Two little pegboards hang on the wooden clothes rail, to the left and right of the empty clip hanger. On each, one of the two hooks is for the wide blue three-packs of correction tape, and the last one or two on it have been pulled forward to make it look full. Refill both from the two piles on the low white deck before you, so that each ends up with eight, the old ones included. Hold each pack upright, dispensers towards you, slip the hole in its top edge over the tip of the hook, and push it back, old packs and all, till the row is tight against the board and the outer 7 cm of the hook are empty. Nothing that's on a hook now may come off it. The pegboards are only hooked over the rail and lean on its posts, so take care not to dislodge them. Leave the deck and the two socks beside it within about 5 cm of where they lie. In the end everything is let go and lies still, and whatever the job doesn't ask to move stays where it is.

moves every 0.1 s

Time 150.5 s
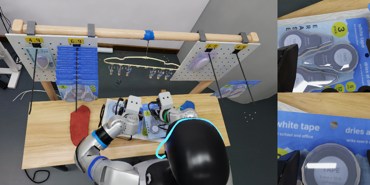C563 R561714330486584552596499527059e599681281 L529707324512576563598499482063e489680273

R498502497
R499502497499500500469
R499501498500500500469
R500501499500500500483
R500501499500499500483
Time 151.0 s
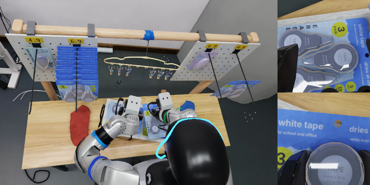C563 R561714329485584552596500527046e599681280 L529707324512576563598499482063e489680273

R500501499500499500483
hold
hold
R500498499
R500494500501500500490
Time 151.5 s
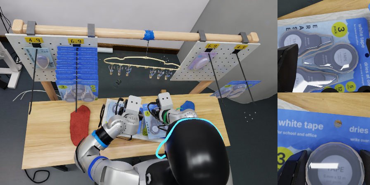C563 R561714329485584552596499528046e599681280 L529707324512576563598499482063e489680273

R501486500506500500490
R500477502511500502490
R499479504510501503490
R498486505507501502490
R499493504503501501490
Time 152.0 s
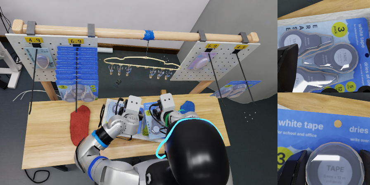C563 R561710328484580558596498529046e600681278 L529707324512576563598499482063e489680273

R500495503
R500496503
R500496503
R500497503
R500497502
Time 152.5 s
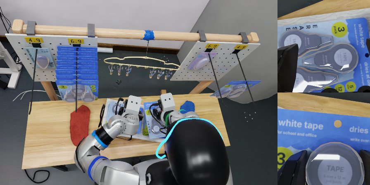C563 R561709329484579559596498528046e600681278 L529707324512576563598499482063e489680273

R499498502
R499499501
R500500501
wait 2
R511495496503500501490
R522490492505499501490
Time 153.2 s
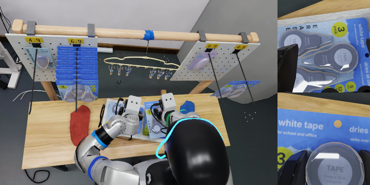C563 R563708328484578561596498528046e602681277 L529707324512576563598499482063e489680273

R532484490508499502490
R533481490509499502490
R535481490509500503490
R524486494507500502490
R524485494508500503490
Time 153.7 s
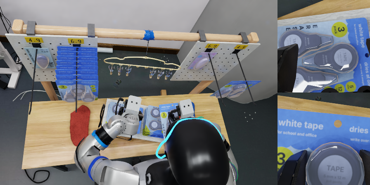C563 R576703324482571568596498528046e614677266 L529707324512576563598499482063e489680273

R529485492509500503490
R540484489511502501490
R526485495510501501490
R526484495515501501490
R529486490518501501490
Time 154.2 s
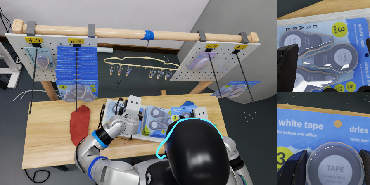C563 R589699319479561576597500526046e620671248 L529707324512576563598499482063e489680274

R531487490517502499490
R525482491521501498490 L513500502500504501500
R525482489523501498490 L525500503500508502500
R524485486522502497490 L536501503500513504500
R518484488520501497490 L538502501499514506500
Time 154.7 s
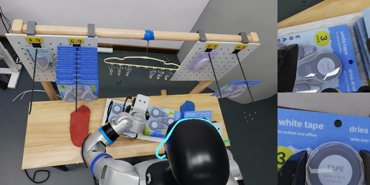C563 R600693314483536592598494521046e614667228 L538706326518576562596500472063e494680278

R513486488517500497490 L540502501498515506500
R510492490510500498490 L526503500498510505500
R509492491510500498490 L526503498498510505500
R509490489511501499490 L532501498498512505500
R512489487513502500490 L541498499499514506500
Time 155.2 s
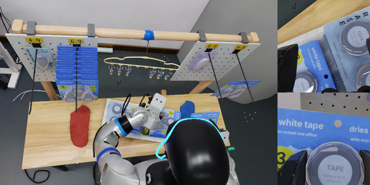C563 R604689311483518597598491518046e608667223 L551706327522578559591506458063e504678286

R513485487515501500490 L540500498498515508500
R515483488516500500490 L540501496498516508500
R515484489514501500490 L533502497498514508500e533487509
R519479490515501501490 L534502495499515508500e532485506
R524473489517502501490 L535502495500517508500
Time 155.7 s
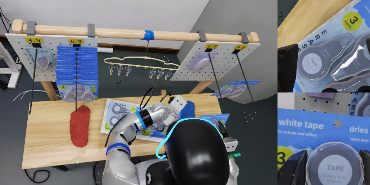C563 R610680308483492598598488516046e604670222 L571705325529582549575512436063e520671293

R521478491514502501490 L524501498501513507500
R523477491513502501490 L520503495500513506500
R526475491514501502490 L519503494500514505500
R529473491514502502490 L521501494501515504500
R530471490513502502490 L519502494500516504500
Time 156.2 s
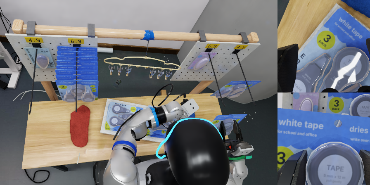C563 R618670306484470594599489513046e606672225 L580705323533584543560516422063e528664295

R530470491513501502490 L518501495500518504500
R524476492510501502490 L514500496500514503500
R522481495509502502490 L511501498499515503500
R521482496508501501490 L510502497498519503500
R518484500507501500490 L508501499498522502500
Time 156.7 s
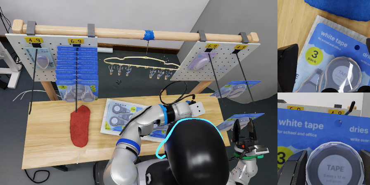C563 R628659305486452587599491511046e610673230 L587705321540587530535516408063e532656296

R515488502504502500490 L504503499497523501500
R509494504 L498504499495522500500
R506498505 L494504500495522500500
R505501504 L490506498494522498500
R503502503 L487506498494521497500
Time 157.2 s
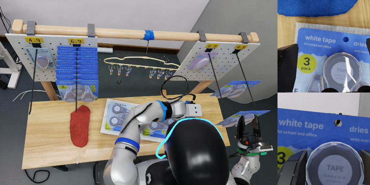C563 R630656307487449585599491510046e611674233 L586708319547588508505506400063e530652298

R502502501 L490504500496514498500
R502502500 L492504498497511498500
R502502500 L493503498498508497500
R502502499 L493503499498507497500
R502502499 L493502500498506498500
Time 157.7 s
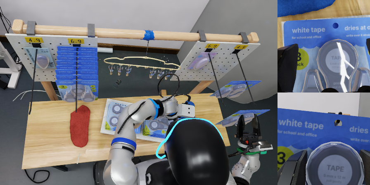C563 R630656308487449585599491510046e612674233 L582711317551586493487500401063e524653300

R501502499 L496500501499504498500
R501501499 L495500503500503498500
L494501501499503498500
L494501500499504498500
L496500502
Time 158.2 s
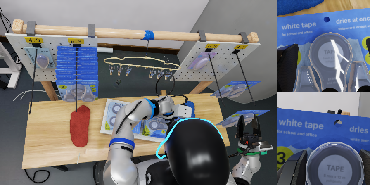C563 R630656308487450586599491510046e612673233 L580712315552584488482497402063e522655300

L499498503
L500498504
L499498504
L500497505
L500497505
L500498504
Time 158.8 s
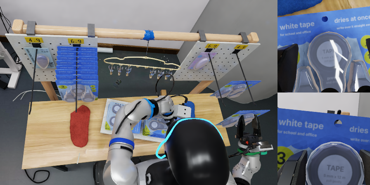C563 R630656308487450586599490509046e612673233 L579712315553584487480497402063e521655300

L500498503
L500498502
L500498502
hold
hold
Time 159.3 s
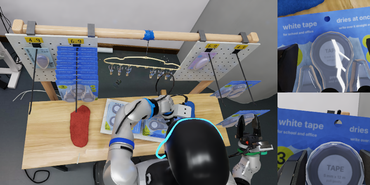C563 R630656308487450586599490509046e612673233 L579712316553584488480498402063e522655300

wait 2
R501496501 L501507499500503500500
R501493502 L502514499500508500500
R501490503 L501519499500507500500
R501490504 L500520500500505501500
R501492504 L498515500
